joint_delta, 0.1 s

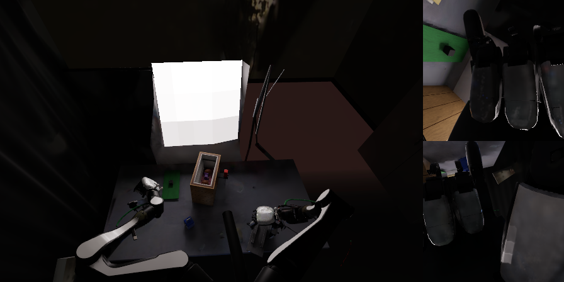R joints -78 -40 53 -45 64 -35, 224 -204 74, -44 19 -88, -40 -92 0, 80, tips 13 123 75, 14 18 83, 19 75 9, 38 72 0, 53 70 -9. L joints 24 -25 33 75 53 9, 335 424 200, -6 29 -95, 98 21 0, 55, tips 27 -115 71, 28 -34 75, 21 -77 4, 37 -74 -6, 52 -73 -17. Camera -126 69 1165, 67 -1 -74, 0 -100 1

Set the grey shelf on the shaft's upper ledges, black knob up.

R478455510527487465506t500499500i500501500l500500500 L500500500500500500505t500500500i500500500
